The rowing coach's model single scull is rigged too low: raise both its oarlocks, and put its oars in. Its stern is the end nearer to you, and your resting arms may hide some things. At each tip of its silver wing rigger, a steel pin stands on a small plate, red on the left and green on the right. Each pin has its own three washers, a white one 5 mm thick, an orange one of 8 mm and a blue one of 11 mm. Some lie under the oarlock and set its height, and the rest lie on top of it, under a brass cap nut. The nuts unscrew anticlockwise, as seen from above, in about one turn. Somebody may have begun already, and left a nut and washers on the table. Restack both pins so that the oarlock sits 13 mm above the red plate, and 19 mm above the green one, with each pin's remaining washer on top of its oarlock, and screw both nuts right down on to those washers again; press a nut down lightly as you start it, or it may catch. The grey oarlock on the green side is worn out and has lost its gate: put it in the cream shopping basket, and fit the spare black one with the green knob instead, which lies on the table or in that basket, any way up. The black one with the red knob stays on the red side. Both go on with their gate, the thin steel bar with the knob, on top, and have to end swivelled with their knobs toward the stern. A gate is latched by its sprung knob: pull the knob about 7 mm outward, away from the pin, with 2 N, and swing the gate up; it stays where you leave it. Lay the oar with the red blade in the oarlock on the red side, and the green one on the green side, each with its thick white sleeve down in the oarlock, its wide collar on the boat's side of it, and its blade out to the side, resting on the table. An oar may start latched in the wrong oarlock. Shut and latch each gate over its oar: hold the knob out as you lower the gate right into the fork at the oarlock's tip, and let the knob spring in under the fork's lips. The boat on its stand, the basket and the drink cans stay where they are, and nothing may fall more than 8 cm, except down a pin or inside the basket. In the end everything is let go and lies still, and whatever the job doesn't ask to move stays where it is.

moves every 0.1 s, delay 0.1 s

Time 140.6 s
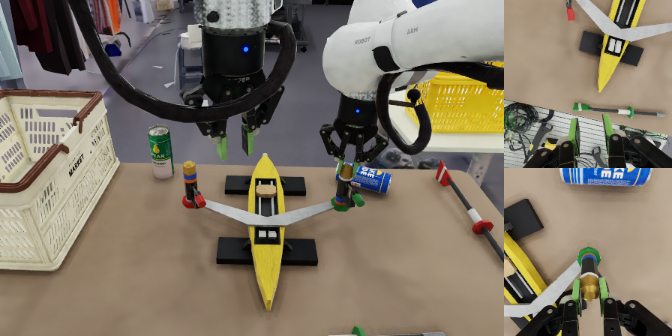C535 R552617413499600502591502459024e589520302 L493576364501600499592500538031e405514283

R500500500500500500490
R500500500500500500490
R500500500500504500490
R500500500500503500490
R500500500500500500517
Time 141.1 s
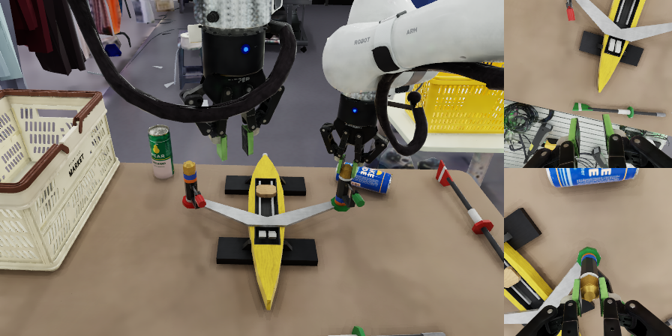C535 R552617413499600502588502453024e589520302 L493576364501600499592500538031e405514283

R500500500500500500517
R500500500500500500517
R500500500500500500510
hold
hold
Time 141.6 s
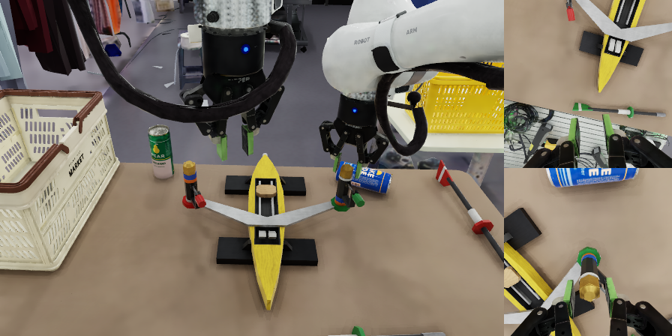C535 R552617413499600502588502453042e589520302 L493576364501600499592500538031e405514283

hold
R500490500
R500481500
R501479495501497500491
R502485491501494500491
R503496487503489499493
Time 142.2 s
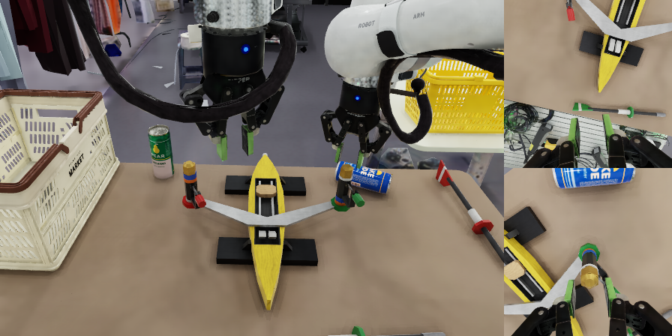C535 R552610411499600503590502457032e590518298 L493576364501600499592500538031e405514283

R504500485505484499500
R504504482506483499500
R506505480506483499500
R506504482506483499500
R505504481506483499500
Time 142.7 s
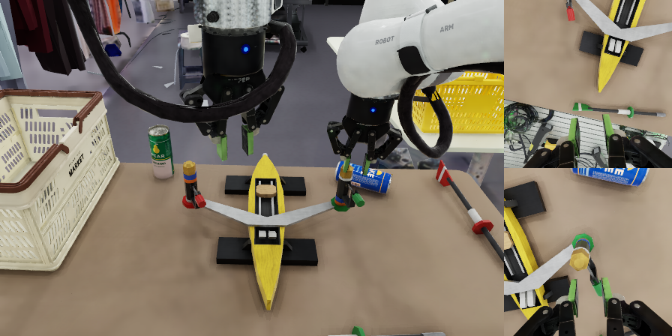C535 R554611404498599511599503486032e593515288 L493576364501600499592500538031e405514283

R503503488504490499500
R502503490504491499500
R502503491504489499500
R503503488504489499500
R503501491502494500500
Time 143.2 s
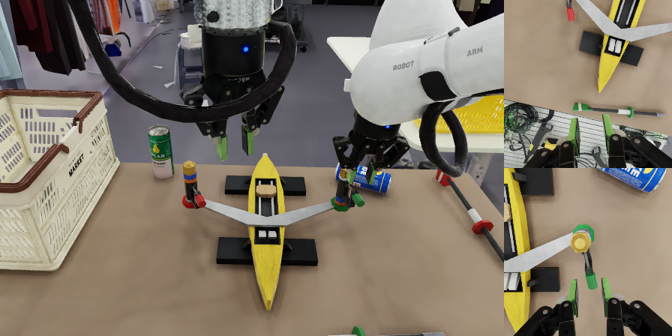C535 R555612398497598518600502507032e596513280 L493576364501600499592500538031e405514283

R502501495502496500500
R501501495502494500500
R502502492502493499500
R502501491502493499500
R502502493503493500500
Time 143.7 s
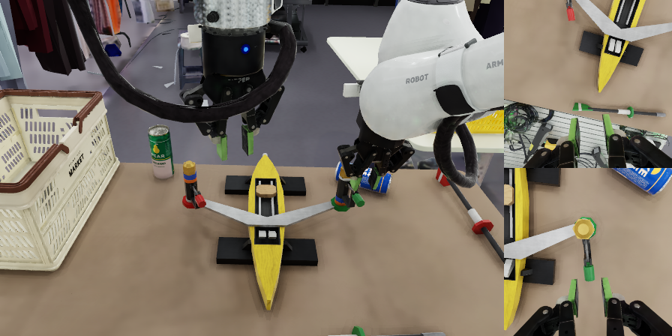C535 R555613395496598520598501518032e597512276 L493576364501600499592500538031e405514283

R502502495502496500500
R501501497
hold
hold
hold
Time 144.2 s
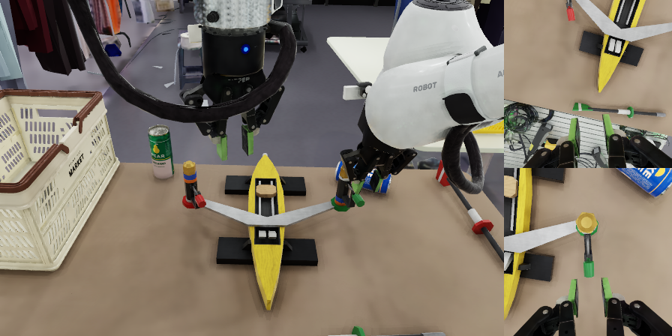C535 R555613394495597522598501521032e598512274 L493576364501600499592500538031e405514283

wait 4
R500508501
R500515501
R500514502
R500510502
R500507501
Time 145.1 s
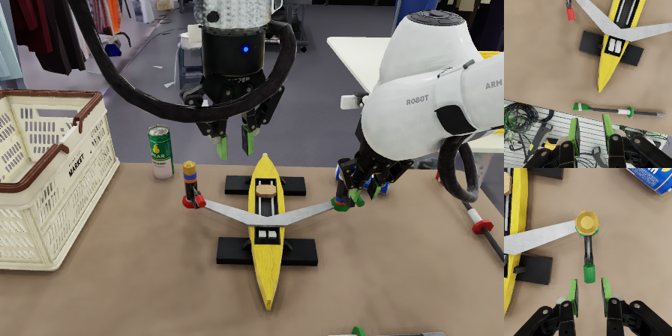C535 R555618394495598521598501521032e597512276 L493576364501600499592500538031e405514283

R500510501
R500510501
R501505501
R501505501
R500506501
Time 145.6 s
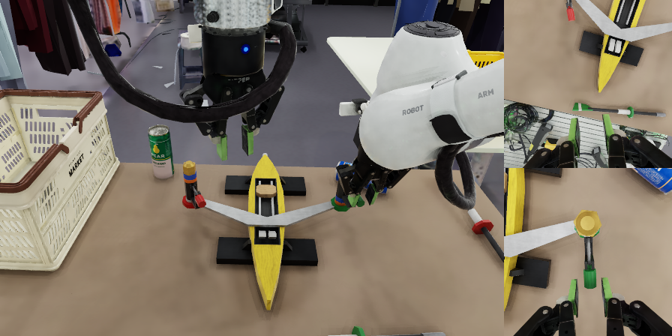C535 R555621394495598521598501521032e596512278 L493576364501600499592500538031e405514283

R500507501
R500504501
R501502500
R501502500501501500468
R501501500501501500468
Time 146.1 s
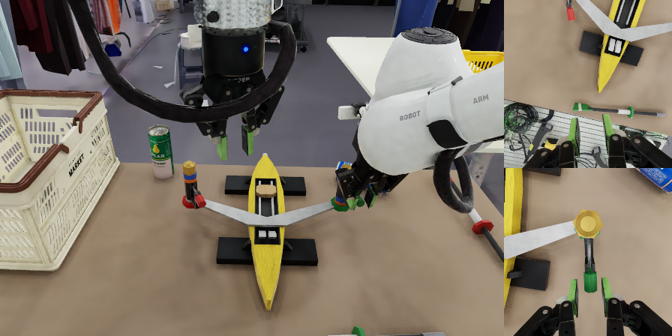C535 R555623395495598521598501520030e596513279 L493576364501600499592500538031e405514283

R501501500500500500470
R501500500500500500481
R500500500500500500485
R500500500500500500485
R500500500500500500485
hold
R501500496
R502500492
R502495492494500499490
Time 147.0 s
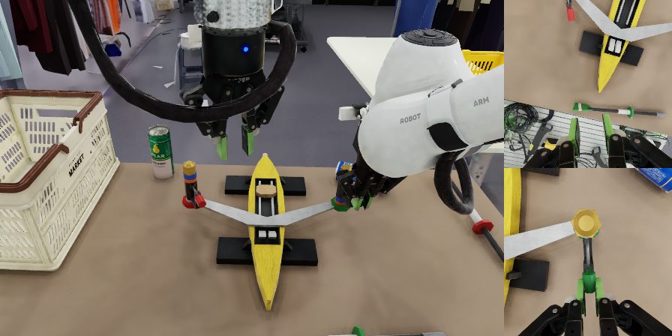C535 R555624394495598521598500520015e596513280 L493576364501600499592500538031e405514283

R501491495487500497490
R499488501482502496490
R497488503481503496490
R496488505482505497490
R495487505482506497490
